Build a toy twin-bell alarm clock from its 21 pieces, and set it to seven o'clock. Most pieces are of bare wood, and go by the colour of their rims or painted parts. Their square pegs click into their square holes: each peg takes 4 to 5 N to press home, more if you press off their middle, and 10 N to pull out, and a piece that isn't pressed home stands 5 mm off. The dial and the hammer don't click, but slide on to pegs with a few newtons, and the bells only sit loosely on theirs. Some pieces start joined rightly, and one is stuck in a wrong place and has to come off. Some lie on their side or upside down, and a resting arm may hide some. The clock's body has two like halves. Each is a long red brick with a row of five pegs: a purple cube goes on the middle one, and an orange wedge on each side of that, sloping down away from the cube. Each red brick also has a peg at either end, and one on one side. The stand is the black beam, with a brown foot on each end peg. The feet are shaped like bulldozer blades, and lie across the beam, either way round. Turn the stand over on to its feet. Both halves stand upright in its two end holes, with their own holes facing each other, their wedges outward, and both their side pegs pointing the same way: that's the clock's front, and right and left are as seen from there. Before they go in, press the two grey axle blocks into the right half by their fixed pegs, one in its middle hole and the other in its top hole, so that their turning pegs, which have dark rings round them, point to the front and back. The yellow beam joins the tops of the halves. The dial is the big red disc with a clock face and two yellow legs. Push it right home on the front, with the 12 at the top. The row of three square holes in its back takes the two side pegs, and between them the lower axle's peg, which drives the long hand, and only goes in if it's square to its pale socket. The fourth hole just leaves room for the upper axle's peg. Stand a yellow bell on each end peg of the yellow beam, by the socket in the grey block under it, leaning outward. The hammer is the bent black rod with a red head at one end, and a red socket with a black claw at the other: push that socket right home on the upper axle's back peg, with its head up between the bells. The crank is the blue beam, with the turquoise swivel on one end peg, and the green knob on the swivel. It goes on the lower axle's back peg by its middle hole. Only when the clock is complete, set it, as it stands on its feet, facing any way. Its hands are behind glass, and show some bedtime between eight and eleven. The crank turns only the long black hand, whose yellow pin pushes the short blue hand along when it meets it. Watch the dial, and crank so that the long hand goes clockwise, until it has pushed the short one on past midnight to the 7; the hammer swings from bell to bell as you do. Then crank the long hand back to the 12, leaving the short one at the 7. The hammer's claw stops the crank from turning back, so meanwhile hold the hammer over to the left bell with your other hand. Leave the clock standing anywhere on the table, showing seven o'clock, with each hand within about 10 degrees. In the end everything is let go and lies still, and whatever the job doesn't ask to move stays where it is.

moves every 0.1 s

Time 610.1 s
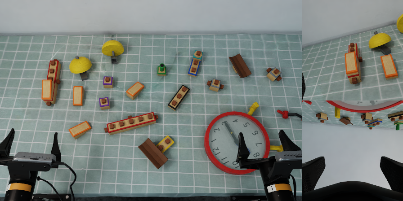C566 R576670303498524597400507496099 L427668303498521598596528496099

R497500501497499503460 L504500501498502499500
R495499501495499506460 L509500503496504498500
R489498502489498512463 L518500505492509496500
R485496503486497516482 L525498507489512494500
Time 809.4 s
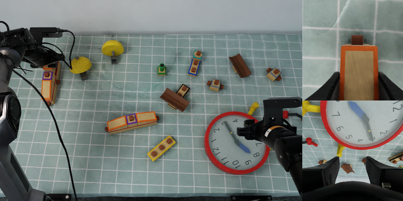C566 R577681313502586552400504498047 L416700375501597526600499498031

R502492503504500500500 L500503497
R502492503504501499500 L500503497
R502492503503501499500 L500503497
R502492503503501500500 L500503497
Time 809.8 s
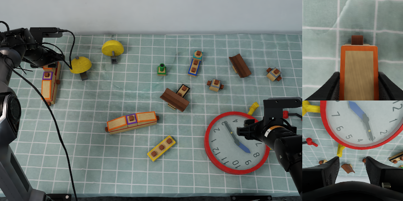C566 R578681313503585552400504499047 L416700375501597526600499498031

R502493503503500500500 L501503497
R502493503503500499500 L500503497
R501493503503500499500 L500503498
R501493502503500500500 L501503498
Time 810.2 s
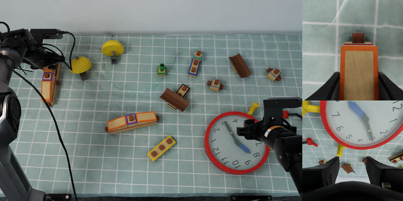C566 R577681313503585552400504499047 L416701374501597523600499498031

R502492503503500500500
R502493503503500499500 L500497504
R502493502503500499500 L500497504
R502493502503500500500 L500498504
R502493503503500500500 L500498504
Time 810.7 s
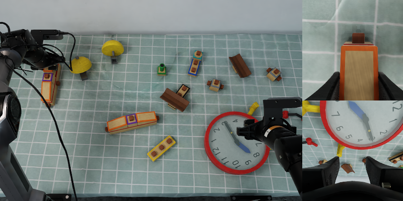C566 R577681313503585552400504498047 L416702373501597523600499498031

R502493503503500500500 L500498504
R502492503503500500500 L499498504
R502492503503500500500 L500498504
R502493503503500499500 L499493504
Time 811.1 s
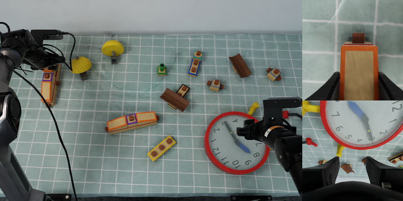C566 R577681313502586552400504498047 L416702373501597523600499498031

R502493503503500499500 L500488504
R502492503503501500500 L499487506504500500490
R503492503503501499500 L497486509507500501490
R502492503503500499500 L497487510507500501490
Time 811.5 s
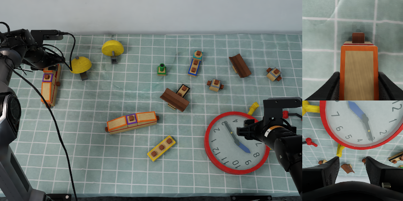C566 R577681313502586552400504499047 L416701373501598522600499498031

R502493503503500499500 L497489509506500501490
R502493503503500499500 L497490510506500501490
R502493502503500500500 L498491510506500501490
R503493502503500499500 L498490510506500501490
